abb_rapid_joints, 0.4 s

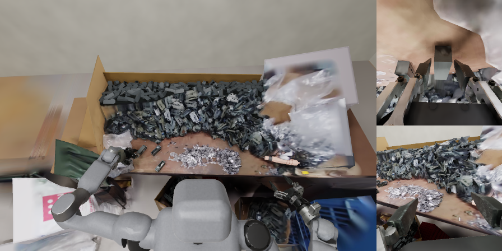R joints -138 58 96 117 62 0 -48, 293 -445 243, 88 38 -27, 39 -92 -2, 88. L joints 8 -19 44 -84 123 -28 -27, 560 374 23, 50 -35 -79, 58 81 1, 40. Camera -104 38 1316, 57 0 -82, 0 -100 1
T_ROB_R: MoveAbsJ [-137.8,58.4,95.8,117.2,61.7,-0.1,-47.7], vmax, fine, tool0;
T_ROB_R: g_MoveTo 88.2;
T_ROB_L: MoveAbsJ [7.6,-18.5,43.5,-84.4,123.3,-28.1,-26.6], vmax, fine, tool0;
T_ROB_L: g_MoveTo 40.2;

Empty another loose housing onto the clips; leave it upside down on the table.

T_ROB_L: MoveAbsJ [7.8,-18.1,43.3,-85.0,122.9,-28.2,-26.4], vmax, fine, tool0;
T_ROB_L: g_MoveTo 42.5;
